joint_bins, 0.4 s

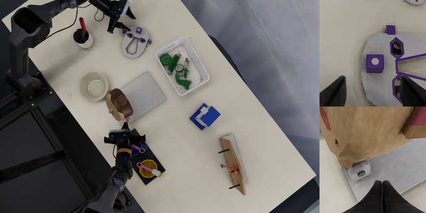R joints 35 93 -18 -34 -31 15, 219 -72 67, 41 61 -68, 83 -55 0, 0. L joints 18 131 -89 -54 55 105, 492 268 64, 35 -60 -72, -85 -52 2, 49. Camera 348 -131 1175, 3 3 -100, 80 -60 0

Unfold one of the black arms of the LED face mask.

128 128 128 128 128 128 0 119 139 123 122 120 131 128
